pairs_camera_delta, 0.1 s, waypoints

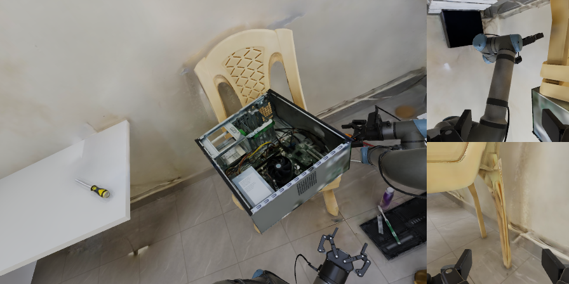R 611 -38 1149, -70 3 71, 43 -78 45, 88. L 469 317 808, 55 -81 22, -76 -37 53, 87. Camera 1349, -35 -61 -71

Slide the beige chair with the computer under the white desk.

R: position x=+0 y=+0 z=+0 rotation rx=+0.1 ry=-0.1 rz=+0.0 | L: position x=+18 y=-14 z=+86 rotation rx=-12.2 ry=-6.2 rz=-7.1 grip=+1
